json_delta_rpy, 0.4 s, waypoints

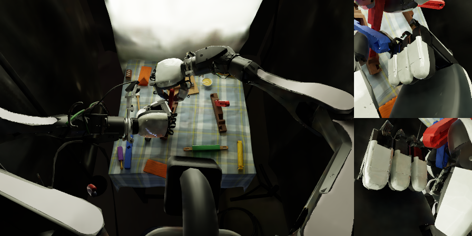R 441 57 111, -56 14 -82, -22 -97 -2, 13, tips 45 91 65, 45 52 70, 24 75 6, 38 73 -9, 50 73 -26. L 399 92 105, 56 -12 -82, -20 -98 1, 12, tips 39 -90 69, 39 -51 72, 23 -73 11, 38 -73 -4, 48 -73 -18. Camera -12 25 755, 50 1 -86, 3 -100 1

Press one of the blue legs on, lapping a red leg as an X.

{"right": {"position": {"x": -0.9, "y": -0.1, "z": 0.2}, "rotation": {"roll": 0.0, "pitch": -0.1, "yaw": 0.2}, "grip": 0.00}, "left": {"position": {"x": -3.6, "y": -12.1, "z": 0.0}, "rotation": {"roll": -0.1, "pitch": 0.0, "yaw": -0.1}, "grip": 0.00, "thumb": {"thumb_x": 0.0, "thumb_y": -0.2, "thumb_z": 0.0}, "index": {"index_x": 0.0, "index_y": 0.1, "index_z": 0.1}}}
